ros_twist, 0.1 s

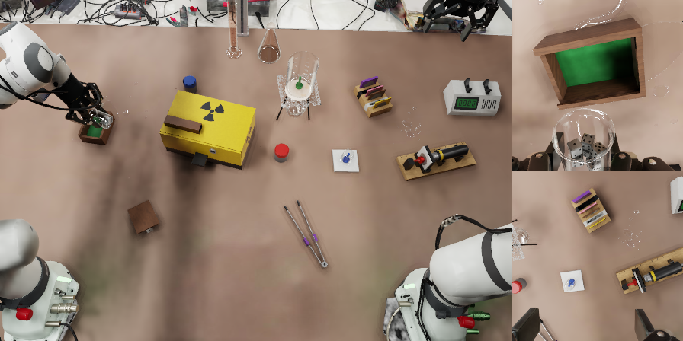R 537 -486 452, -8 9 -99, -14 -99 -8, 88. L 496 443 104, -13 -39 -91, 95 -32 0, 45. Camera -198 -30 1184, 44 -1 -90, 2 -100 2

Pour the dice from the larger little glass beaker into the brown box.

right_twist: {linear: {x: 0.000, y: 0.000, z: 0.000}, angular: {x: 0.00, y: 0.00, z: 0.00}}
right_gripper: {position: 0.088}
left_twist: {linear: {x: 0.007, y: 0.018, z: -0.012}, angular: {x: -0.63, y: 0.21, z: 0.00}}
left_gripper: {position: 0.004}
